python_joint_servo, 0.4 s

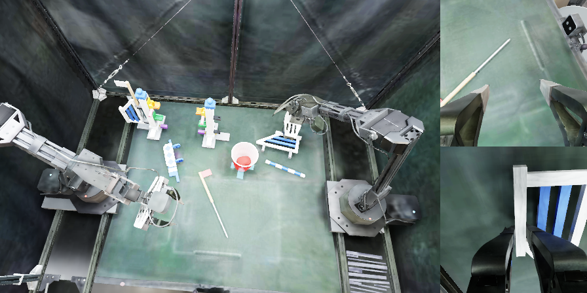R joints -51 15 21 4 54 137, 289 -235 27, -4 -1 -100, -98 19 4, 12. L joints -21 -28 49 11 25 -13, -99 143 187, -17 -68 -71, -97 25 -1, 60. Camera -229 14 984, 42 2 -91, 8 -100 1
right.servo_j([-0.898, 0.265, 0.363, 0.064, 0.937, 2.393])
right.gripper.move(0.012)
left.servo_j([-0.362, -0.480, 0.850, 0.189, 0.434, -0.230])
left.gripper.move(0.060)

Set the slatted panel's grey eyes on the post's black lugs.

right.servo_j([-0.905, 0.218, 0.335, 0.062, 0.979, 2.400])
right.gripper.move(0.000)
left.gripper.move(0.061)
